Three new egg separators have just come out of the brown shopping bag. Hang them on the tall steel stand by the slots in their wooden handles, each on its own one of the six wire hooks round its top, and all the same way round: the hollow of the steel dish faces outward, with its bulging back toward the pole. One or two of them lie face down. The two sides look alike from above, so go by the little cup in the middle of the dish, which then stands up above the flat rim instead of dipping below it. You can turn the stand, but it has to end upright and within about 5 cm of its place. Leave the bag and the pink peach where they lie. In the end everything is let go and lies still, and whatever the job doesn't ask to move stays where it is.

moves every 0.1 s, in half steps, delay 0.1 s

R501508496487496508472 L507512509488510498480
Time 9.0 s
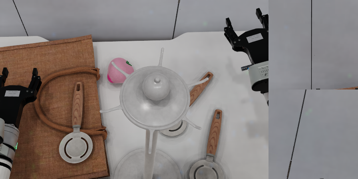C561 R560648378480503598595476520062e592610260 L437667353501513599600500499062e446609249

R501514494472494515472 L516526518476520499480
R511512491467494518483 L517516522472522500487e463424584
R507510491469494520500 L524512519470520498500
R505512489469496520500 L525512509468514498500
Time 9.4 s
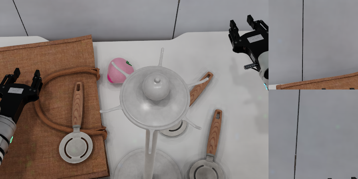C561 R560652376474521594596493528035e600610256 L441673356515532593599495485043e442597261

R504512488469496520500 L526510501466510500500
R500514484469496520500 L529502492464506499500
R498514482469498520500 L528494487466502502500
R489518476467502524500 L531490480465496504500
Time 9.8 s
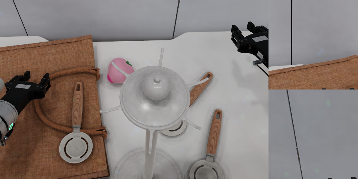C561 R560654373468538587595514529035e601611252 L446675353519555581598491483043e444579274

R485520474467504522500 L530488474465492504500
R479516471467504518500 L532482468465492504500
R476514469468506516500 L531480464467490506500
R470510464470508512500 L533478460467490508500
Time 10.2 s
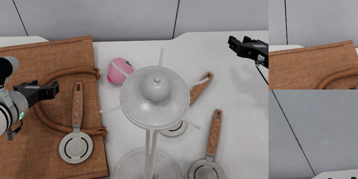C561 R558659367465554577592534518035e596613251 L452673346512575565599491493043e452559281

R467510457469510508500e485502506 L534478454465492506500
R461508457469512506500e489498511 L535474448467494506500
R461508457471512502500 L531474444467494506500
R471504472482506502500 L523482463479496503500
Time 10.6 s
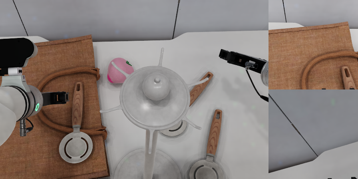C561 R552662358470569566591541499035e592613253 L459669334505590544600494501043e458544281

R468504470483506504500e496494514 L521480462484496502500
R471510462475514505500e497492520 L526482441475494503500
R474506468482508500500 L524482457482496502500
R468506466482510500500 L519486462484496502500
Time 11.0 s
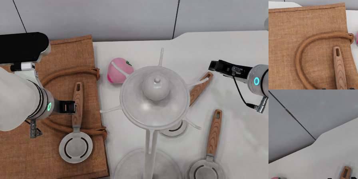C561 R547663352472577558589543487035e590612256 L463665326502595532600496504043e459537279

R456514450473516503500e481492522 L519492450479496503500
R460506465483510504500e499488522 L516494468488498502500
R470506470486510498500 L510504481492498501500
R473514462482516500500 L509514479492498501500
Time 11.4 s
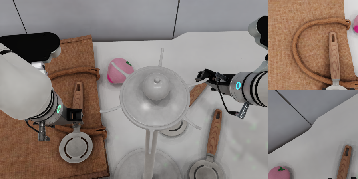C561 R541666344477584549586541469035e587611259 L466665319500597523600498507043e460534278

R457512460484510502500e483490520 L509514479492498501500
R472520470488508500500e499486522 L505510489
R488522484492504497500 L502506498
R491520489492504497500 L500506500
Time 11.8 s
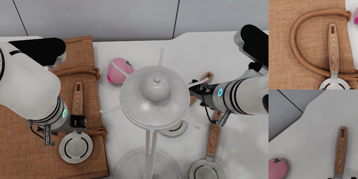C561 R535670337480589541583538459035e584610262 L467667316499598519600499507043e461535279

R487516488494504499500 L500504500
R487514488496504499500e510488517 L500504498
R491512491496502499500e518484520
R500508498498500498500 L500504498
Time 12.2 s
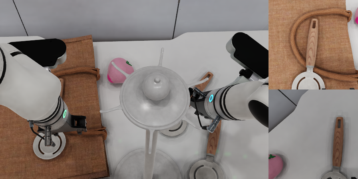C561 R532673334480590538582536456035e583608263 L467667316499598519600499507043e461536279

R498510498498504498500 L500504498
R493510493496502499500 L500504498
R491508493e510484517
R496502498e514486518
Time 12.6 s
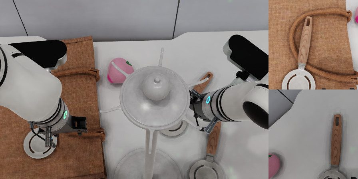C561 R531675333481591536581536453035e584607265 L468668316499598519600499507043e461536279

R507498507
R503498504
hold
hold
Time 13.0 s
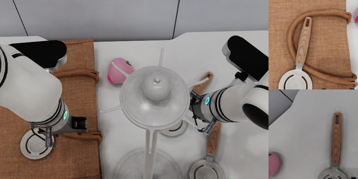C561 R531675333481591537581535453035e584605267 L467668316499598519600499508043e459538279

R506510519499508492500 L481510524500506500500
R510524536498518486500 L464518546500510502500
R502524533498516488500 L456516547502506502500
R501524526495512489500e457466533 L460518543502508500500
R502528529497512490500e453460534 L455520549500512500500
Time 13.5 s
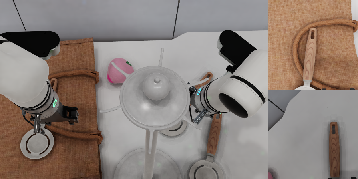C561 R533680340494593536578527443035e576601272 L461671325500598520600500498043e452545280

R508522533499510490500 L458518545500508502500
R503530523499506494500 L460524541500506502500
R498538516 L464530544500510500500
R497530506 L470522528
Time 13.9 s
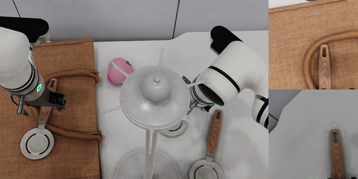C561 R535686346500593536576523440035e568595276 L452675337501598521599502490043e446556280

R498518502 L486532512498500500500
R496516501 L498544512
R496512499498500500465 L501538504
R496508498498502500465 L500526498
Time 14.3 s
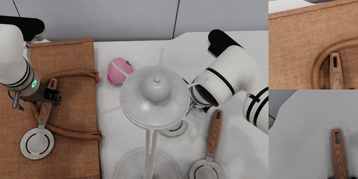C561 R535690347501594535576522439022e563593276 L450682339500598520599502489043e446567279

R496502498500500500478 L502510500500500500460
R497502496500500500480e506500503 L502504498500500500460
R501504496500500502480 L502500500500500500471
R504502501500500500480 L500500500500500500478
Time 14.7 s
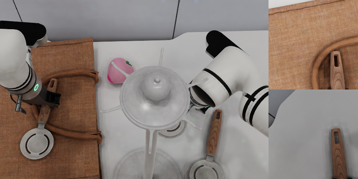C561 R534690346500593536576523439021e562592276 L450684339501598520599502490023e447569279

R504502499 L500500500500500500478
R499502496 L500500500500500500478
R497502496
R498502498
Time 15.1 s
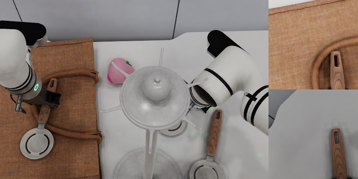C561 R534690347501593536576523439021e563592276 L450684339501598521599502490023e447570279

R499490496
R499478494
R502462498 L500492500
R504452497 L500486500
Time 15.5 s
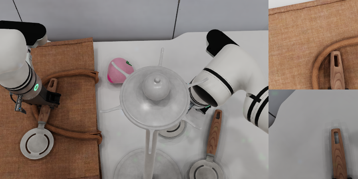C561 R534686345500594535576523439021e566593277 L450684339501598520600501490023e447569279

R504468501 L498488504
R506474503 L498472504
R506470497 L500456500
R504478501e519486512 L497456508
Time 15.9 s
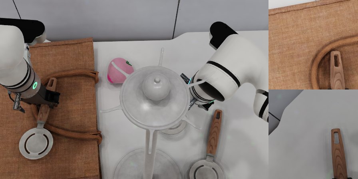C561 R534679344500594535576523439021e571593278 L450678338501598520600501490023e446564279

R503492504e511486511 L497472506
R505494509 L500482500
R501496506 L500484500
R501498504 L500484502
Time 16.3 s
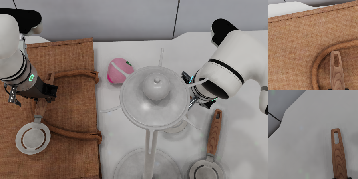C561 R534678344500594535576523439021e572592279 L451674339501598520599501490023e445559280

R501498504 L498484502
R502498502 L498488502
L498492502
Re503492506
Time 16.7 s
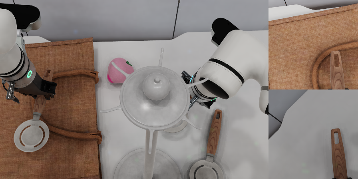C561 R534678344500593536576523439021e573592279 L450672339501598521599501490023e445557279

Re503492504
R501496504
hold
hold
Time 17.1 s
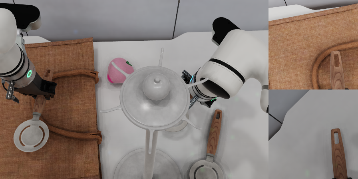C561 R534678344501593536576523439021e573591280 L450672339501598521599502490023e444557279

hold
hold
hold
hold
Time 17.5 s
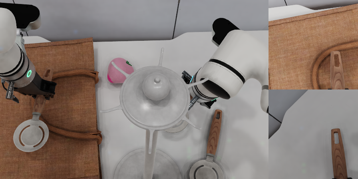C561 R534678344501594535576523439021e575592279 L450672339501598521599502490023e443556279

hold
R496494501510488503490 L509488495509510489490
R494488501521474507490 L517474490519518480490
R499490496523472507490 L514466488521518476490
R501490494524472505490 L516464488521518476490
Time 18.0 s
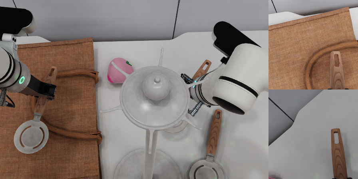C561 R533676345492588546583532454021e583595277 L454667337514594529597492477023e433552274

R499486496524472505490 L516464484523516477490
R499486494523472507490 L517464480523518477490
R499484494523472507490 L517464474523516477490
R501486492524472505490 L515462474523514477490
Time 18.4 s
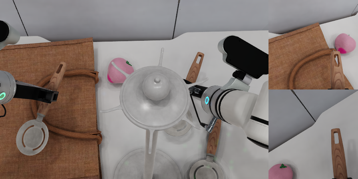C561 R531672344476578558588542480021e597599271 L459659334535584541590482460023e416553261

R501484494524472505490 L518460466523514479490
R501482492524474505490 L519458464523512477490
R501480490526474505490 L523456459523512477490
R500482488524474505490 L524456455523510477490
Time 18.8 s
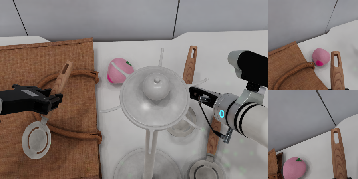C561 R530667343460565565588547507021e607601264 L464649327552569550581479445023e405562244

R503492490514486504490 L516474468514506486490
R503488492514486504490 L512474467512504485490
R495480491520480505490 L523456461520508482490
R503486494516486502490 L521468462514506484490
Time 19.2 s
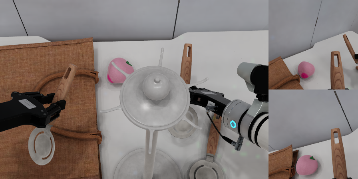C561 R528663341449554567584547526021e612602258 L469641319563555555574479436023e402570229

R503486492516484504490 L519468464516506484490
R497474490522478505490 L523456459523510481490
R505486493514488504490 L516472468514506484490
R503482490515486506490 L514472472514506484490
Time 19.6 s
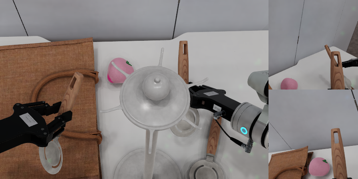C561 R528659339440545566579546541021e615603252 L473634312572541556567479429023e404579217

R496470485523478507490 L519460464523510481490
R496468481525476507490 L522456456525514477490
R496466481525476507490 L519458460525514477490
R495462479525476509490 L519460462525514475490
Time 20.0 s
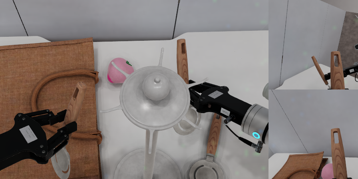C561 R526652336426529561567539563021e615605247 L477626304582520554557485419023e408588211

R495462479525476509490 L521460462525516475490
R493460479525476509490 L518462466523514479490
R492458481527474508490 L518462470523514481490
R489454478527474508490 L513470473520512482490
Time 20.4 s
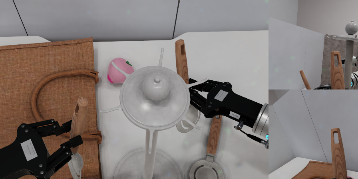C561 R525643331414514549551528581021e614606248 L482618296589498545545493411023e413595212

R491454479527476508490 L513474479516512484490
R489454478525476507490 L510480485512508487490
R490460483521480507490 L507486491509506491490
R492466487517486506490 L503492494507504495490
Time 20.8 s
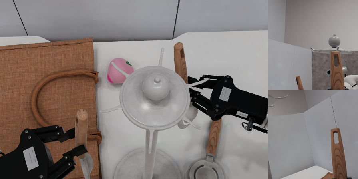C561 R523634326406502535535513593021e611605254 L484614292591486538538498408023e416599216

R493474489512488504490 L502494498
R495478491510490503490 L500496500
R497480496510494503490 Le510510499
R499484496508496503490 L500498500502500498490e510512499
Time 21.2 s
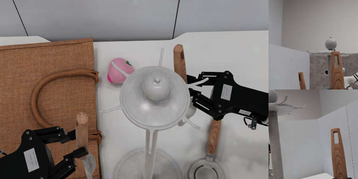C561 R522629324404497529528506596020e609604258 L484613292592485537537499407023e416600217

R497484494508494503490
R497486496508494503490 L500498500
R494486497506494503490
R494488497504496501490
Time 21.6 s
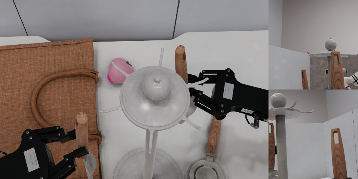C561 R522627322403494524524502597020e608603259 L484613291592484537537500407023e417601217

R498492500
hold
hold
hold
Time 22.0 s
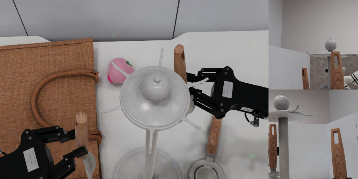C561 R521626322403494523523501597020e608603260 L484613291592484537537500407023e417600216

hold
L502484498
L504466497500502498490
L510468499
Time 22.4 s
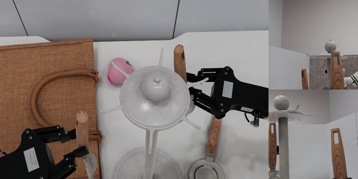C561 R522626322403494523523501597020e608603260 L485610291592483536536499407023e417600216

L516478504
L521490507
L525498509
L527502510
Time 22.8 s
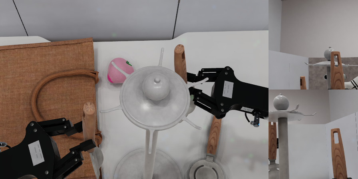C561 R522626322403494523523501597020e608603260 L488607292592483536537499407023e417600215

L525498507
L516498504
L512500504
L514502504
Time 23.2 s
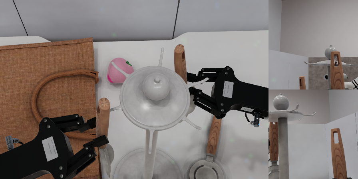C561 R522626322403494523523501597020e608603260 L492607293592483536537499407023e418601215

L516502504
L512506502
L508510501
L504512501
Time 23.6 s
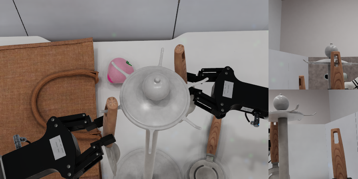C561 R522626322403494523523501597020e608603260 L494609294592483536537499407023e419602216

L504506501
hold
hold
hold
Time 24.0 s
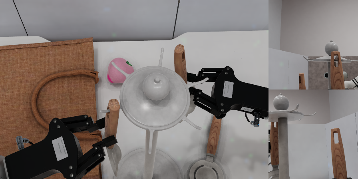C561 R522626322403494523523501597020e608603260 L494609294592483536536500407023e419602216

hold
L500500500502500502520
L500500500502500502520
L500498500500500500517
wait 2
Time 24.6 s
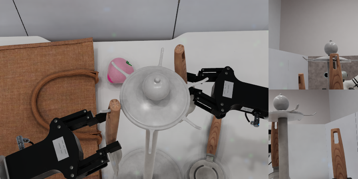C561 R522626322403494523523501597020e608603260 L494609294592483536536500407042e419602216

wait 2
L480504495
L463506489
L455510508497506510500
L454512528496514518500
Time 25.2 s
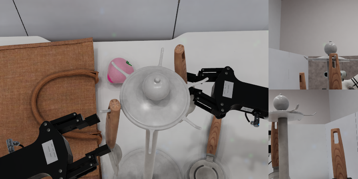C561 R522626322403494523523501597020e608603260 L488611293593486534535499406042e417600220

L483504552497516522500
L516500565495518522500
L523500553498516518500
L532500548498514518500
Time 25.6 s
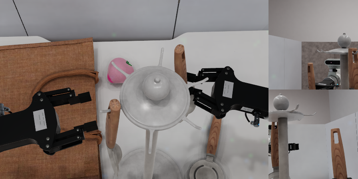C561 R522626322403494523523501597020e608603260 L488611305597500524524500403042e415593236

L544504548493516521500
L544502548495514520500
L543502542498514518500
L542506534496512518500
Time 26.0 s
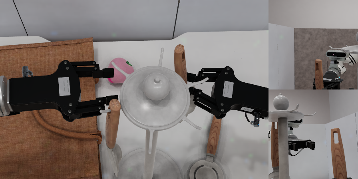C561 R522626322403494523523501597020e608603260 L496613314598515514515498401042e418587251

L541502527496512516500
L528504520498508514500
L524500515498508512500
L519502512496506512500
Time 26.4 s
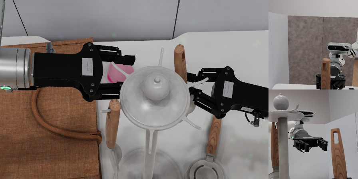C561 R522626322403494523523501597020e608603260 L502613319597524508509497400042e423581261

L519500512497506510500
L513504510499504508500
L513502508499504506500
L513504508497504506500
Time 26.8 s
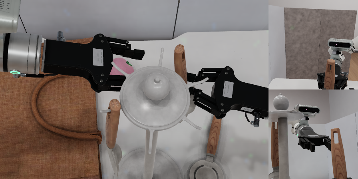C561 R522626322403494523523501597020e608603260 L505613321595530504506496400042e427578266

L515502506497504508500
L514502504499504508500
L506502503
hold
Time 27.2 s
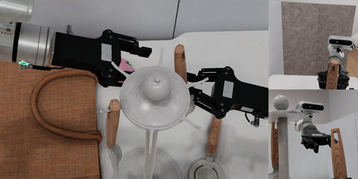C561 R522626322403494523523501597020e608603260 L508613322594534502504495400042e430576269

hold
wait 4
L522508501499502496500
L542514501499504494500
L537510497
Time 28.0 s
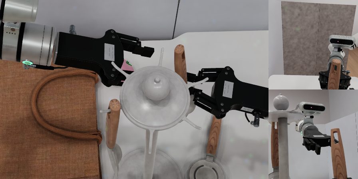C561 R522626322403494523523501597020e608603260 L511615322595532501503495400042e432577270

L529506498
L528508502498500498500
L529510498
L520506499
